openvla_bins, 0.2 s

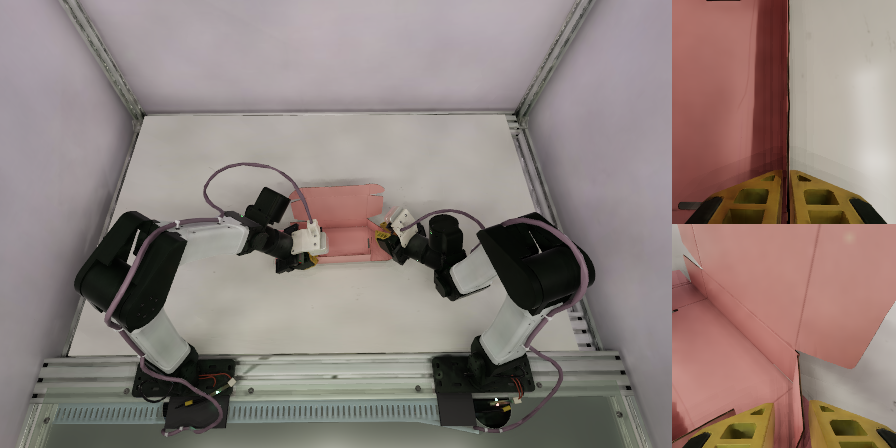R 110 15 914, -69 -36 63, 63 -72 28, 15. L -53 84 897, 66 35 66, 4 87 -50, 1. Camera 852, 0 -49 -87

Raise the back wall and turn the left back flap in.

132 128 120 120 128 128 44 128 127 128 129 128 127 0
